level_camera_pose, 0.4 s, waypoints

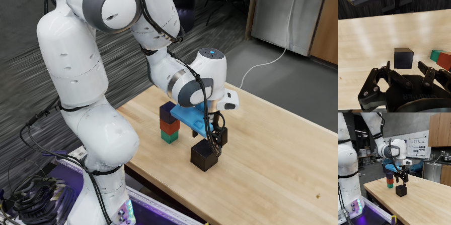R 117 878 885, 1 100 0, -69 0 72, 88. Camera 969, 0 64 76, 100 0 0
R529719471501600500431500572088

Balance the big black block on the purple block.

R529732472500600500431500572089
